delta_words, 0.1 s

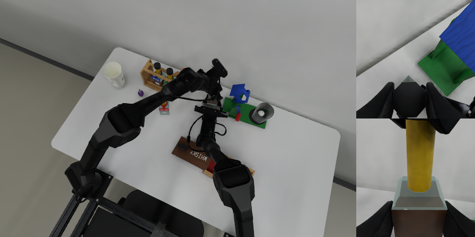R 158 805 388, 22 15 96, 97 -1 -22, 44. L 161 719 401, 56 77 31, 49 0 -87, 27. Camera 869, 0 94 34, 100 0 0

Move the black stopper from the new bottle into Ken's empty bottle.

R right 1 tipaway 0 close 44 L left 1 up 29 near 1 tipaway 0 close 27
